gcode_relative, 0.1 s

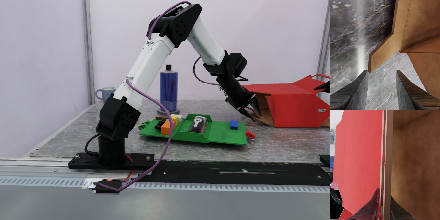R 406 -394 130, 82 51 -27, -1 -46 -89, 2. L 334 -139 39, 27 -62 -73, 7 -75 66, 26. Camera -551 157 300, 96 4 -26, 4 -100 0

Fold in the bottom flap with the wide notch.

T1 G91 G1 X0.0 Y0.0 Z0.0 A0.0 B0.0 C0.0 S0.0
T2 G91 G1 X-1.3 Y0.3 Z1.3 A0.0 B0.0 C0.0 S26.4
